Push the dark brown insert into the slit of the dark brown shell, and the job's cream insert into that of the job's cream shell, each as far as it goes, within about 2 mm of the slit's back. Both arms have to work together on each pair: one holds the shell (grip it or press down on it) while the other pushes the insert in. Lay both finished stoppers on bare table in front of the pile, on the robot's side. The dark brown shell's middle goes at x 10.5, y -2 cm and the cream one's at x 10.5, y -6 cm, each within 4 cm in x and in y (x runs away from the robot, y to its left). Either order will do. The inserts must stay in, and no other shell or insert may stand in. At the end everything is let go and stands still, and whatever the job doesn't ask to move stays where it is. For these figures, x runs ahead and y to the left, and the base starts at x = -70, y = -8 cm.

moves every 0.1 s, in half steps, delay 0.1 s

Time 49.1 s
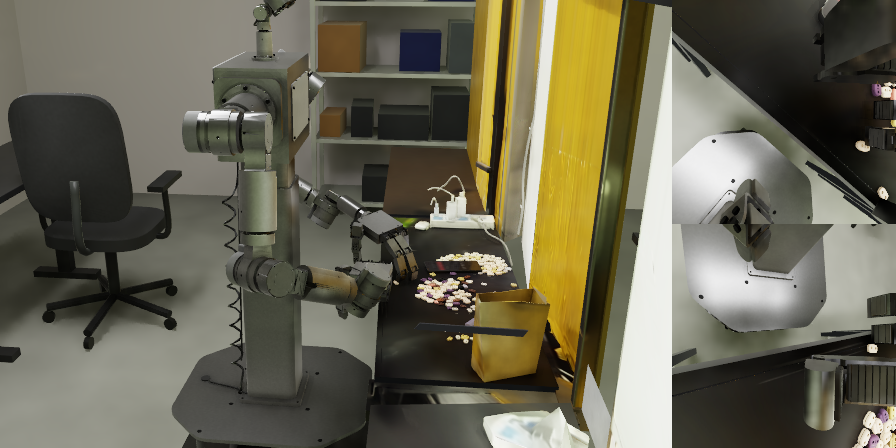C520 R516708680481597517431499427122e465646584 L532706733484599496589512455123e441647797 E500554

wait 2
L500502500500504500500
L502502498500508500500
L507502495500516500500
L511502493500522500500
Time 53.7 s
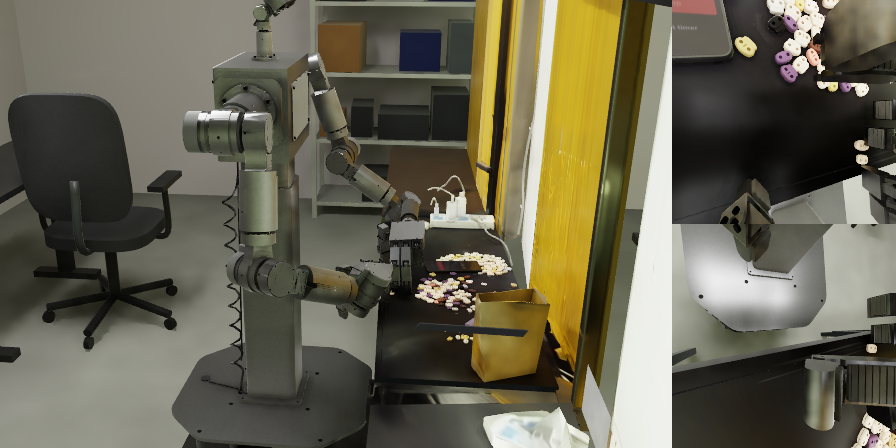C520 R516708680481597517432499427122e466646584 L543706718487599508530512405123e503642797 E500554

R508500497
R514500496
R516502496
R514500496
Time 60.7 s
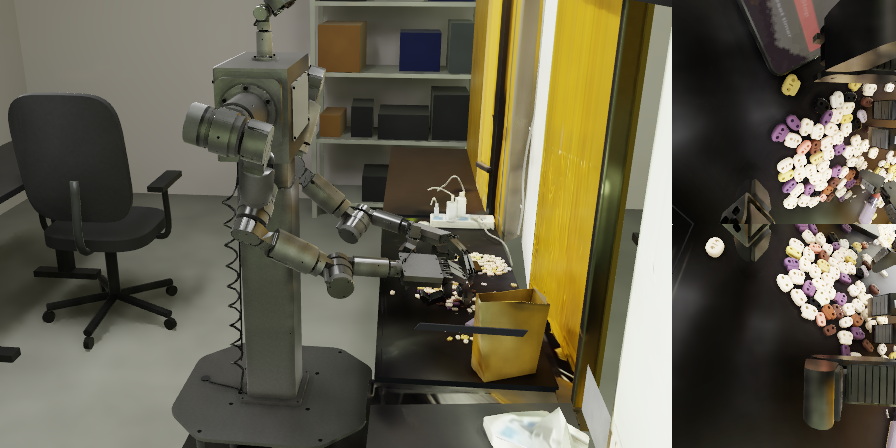C520 R561704687504588548411482541123e449641648 L568704716475587457597523490124e467641767 E500554

hold
R500496500 L498498502
R498494500 L495496505
R500486500 L494488503
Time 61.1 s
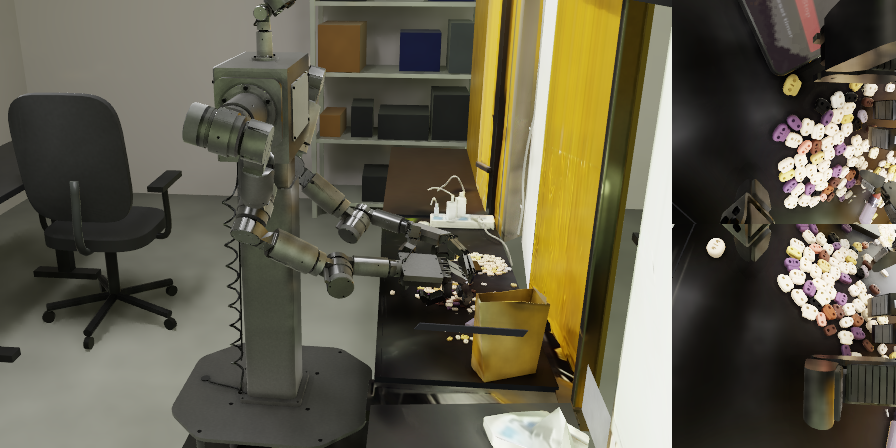C520 R560704687504588548411482541123e448641649 L567704716475587457597523490124e466641767 E500554

R502478500 L496480500
R498470498 L498470502
R494468499502500498500 L498462502
R490470501501500494500 L497458504
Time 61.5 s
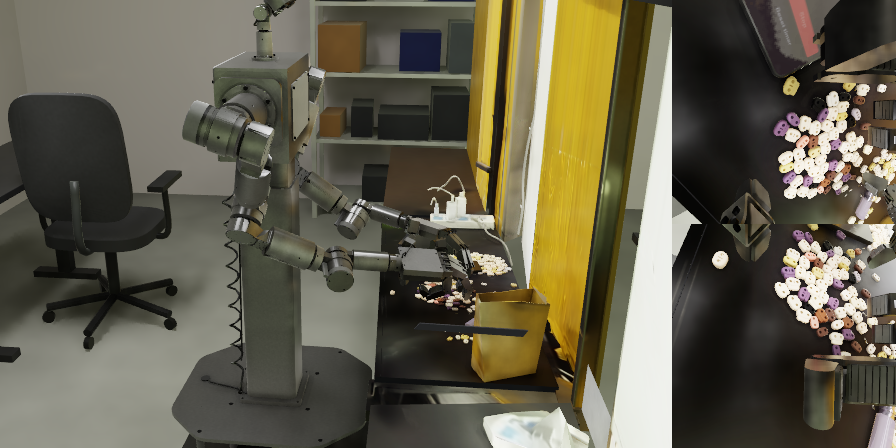C520 R560699686504588548411482541123e445641649 L566699717475587457597523490124e463641768 E500554

R488472501501502492500 L495460507
R492492501500502498500 L497490504
R498512498499498504500 L498518500
R502514500501498506500 L500524498
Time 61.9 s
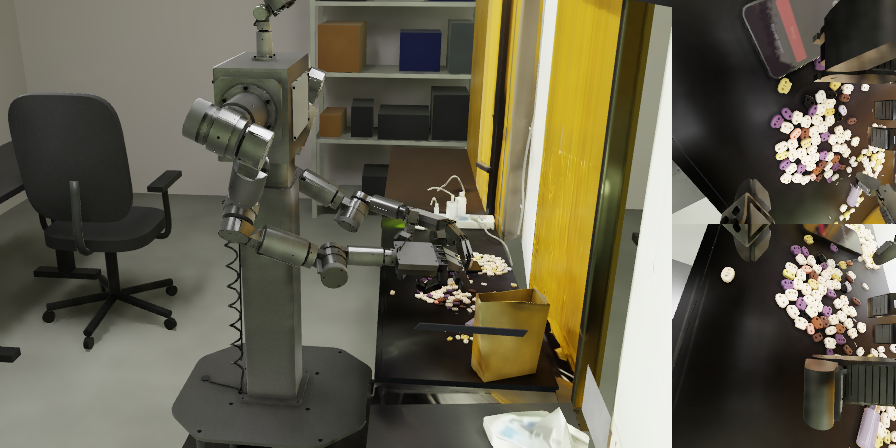C520 R558696687506587548410484541123e441641650 L565695718475587458597523490124e460642770 E500554

R502514498 L502518498
R500508500 L500508498
hold
hold
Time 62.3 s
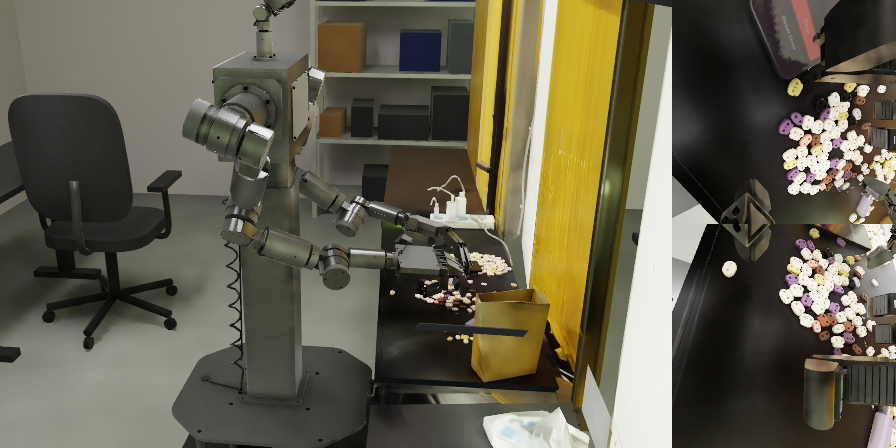C520 R558698687504587548410482541123e443641649 L565699718474587458597524490124e461642769 E500554

hold
R502502498 L504502498
R501508494 L505508495
R503516494 L505516495
R501524496 L503520496
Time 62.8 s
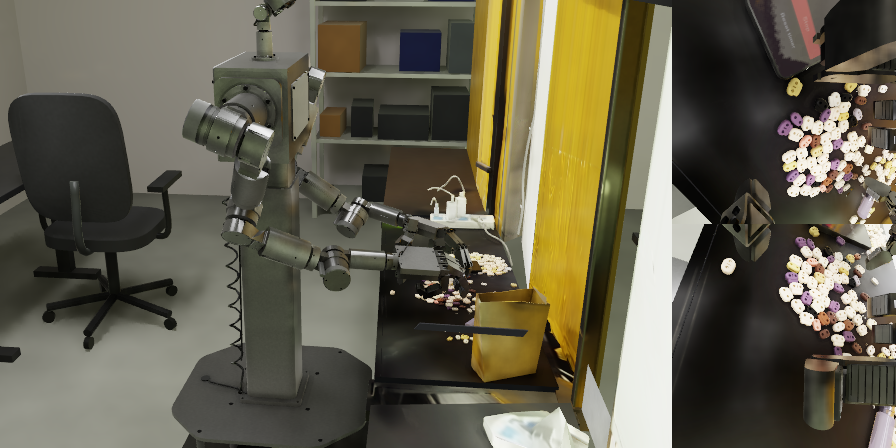C520 R558700686504587548411482541123e444642648 L566701718474587458597524490124e462642768 E500554

R502518498 L502518498
R502512500 L500512498
R502512500 L500512500
R500512500 L500512500
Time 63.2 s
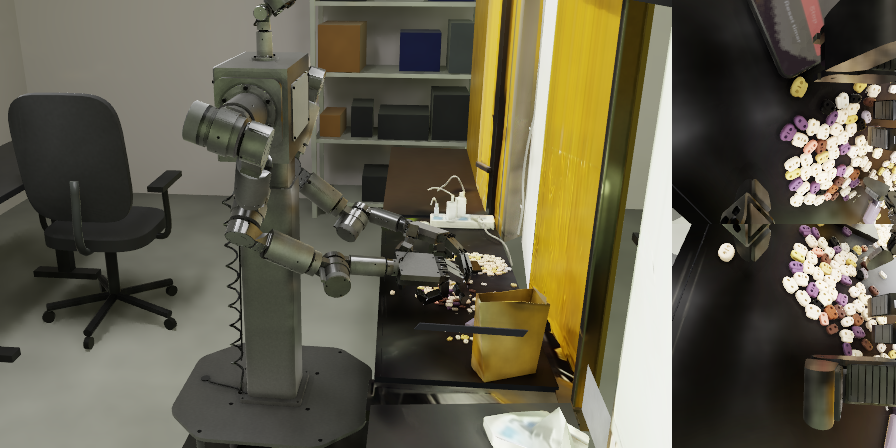C520 R558703686504587549411482541123e446642648 L566703717474587458597524490124e464642768 E500554

R500508500 L500508500
R500506500 L500506500
hold
hold
